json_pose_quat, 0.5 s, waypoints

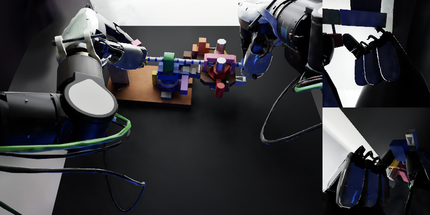R 480 -120 92, 12 47 -87, -99 16 -5, 20, tips 40 94 67, 43 48 72, 23 74 4, 38 72 -10, 49 71 -26. L 508 87 118, 57 -80 -21, 82 58 2, 13, tips 34 -91 72, 34 -51 74, 17 -76 7, 31 -76 -4, 42 -80 -24. Camera 138 46 463, 56 0 -83, -4 -100 -3
{"right": {"position": [0.480, -0.120, 0.092], "rotation": [0.206, -0.632, 0.733, 0.144], "gripper": 0.020, "thumb": [0.040, 0.094, 0.067], "index": [0.043, 0.048, 0.072], "middle": [0.023, 0.074, 0.004], "ring": [0.038, 0.072, -0.010], "little": [0.049, 0.071, -0.026]}, "left": {"position": [0.508, 0.087, 0.118], "rotation": [0.564, 0.364, 0.687, -0.281], "gripper": 0.013, "thumb": [0.034, -0.091, 0.072], "index": [0.034, -0.051, 0.074], "middle": [0.017, -0.076, 0.007], "ring": [0.031, -0.076, -0.004], "little": [0.042, -0.080, -0.024]}}

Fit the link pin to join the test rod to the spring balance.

{"right": {"position": [0.479, -0.120, 0.092], "gripper": 0.000, "thumb": [0.040, 0.095, 0.067], "middle": [0.023, 0.074, 0.005]}, "left": {"position": [0.507, 0.087, 0.111], "rotation": [0.559, 0.364, 0.689, -0.282], "gripper": 0.000, "thumb": [0.034, -0.092, 0.072], "index": [0.034, -0.050, 0.074]}}
